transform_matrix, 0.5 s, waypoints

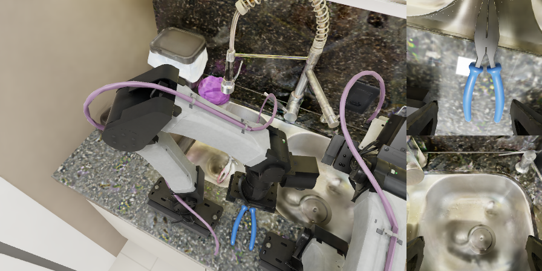R 232 -168 358, 71 0 -71, 0 -100 0, 89. L 66 13 231, -3 4 -100, 22 -97 -5, 62. Camera -200 -4 876, 51 27 -82, 47 -88 0
right matrix: 0.706 0.004 0.709 0.232 0.002 -1.000 0.004 -0.168 0.709 -0.001 -0.706 0.358; gripper: 0.089
left matrix: 0.974 0.223 -0.031 0.066 0.224 -0.974 0.041 0.013 -0.021 -0.047 -0.999 0.231; gripper: 0.062

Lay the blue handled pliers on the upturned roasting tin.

right matrix: 0.706 0.005 0.709 0.232 0.003 -1.000 0.004 -0.168 0.709 -0.001 -0.706 0.358
left matrix: 0.973 0.231 -0.012 0.068 0.231 -0.973 0.014 0.004 -0.009 -0.016 -1.000 0.170
